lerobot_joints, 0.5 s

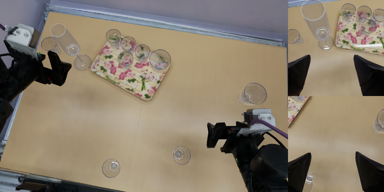R joints 11 58 49 -20 -1 0, 324 -240 208, 84 17 -52, 20 -98 -1, 83. L joints 1 80 70 -19 11 5, 424 291 246, 86 -16 -48, -17 -99 2, 82. Camera 234 -11 757, 24 4 -97, 16 -99 0
{"right_j1.pos": 10.6, "right_j2.pos": 58.5, "right_j3.pos": 49.0, "right_j4.pos": -20.5, "right_j5.pos": -1.0, "right_j6.pos": 0.1, "right_grip.pos": 99, "left_j1.pos": 1.4, "left_j2.pos": 79.6, "left_j3.pos": 70.2, "left_j4.pos": -18.7, "left_j5.pos": 11.0, "left_j6.pos": 5.5, "left_grip.pos": 99}

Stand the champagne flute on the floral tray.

{"right_j1.pos": 10.6, "right_j2.pos": 58.5, "right_j3.pos": 49.0, "right_j4.pos": -20.5, "right_j5.pos": -1.0, "right_j6.pos": 0.1, "right_grip.pos": 99, "left_j1.pos": 7.5, "left_j2.pos": 81.6, "left_j3.pos": 71.6, "left_j4.pos": -12.2, "left_j5.pos": 18.2, "left_j6.pos": 7.5, "left_grip.pos": 100}
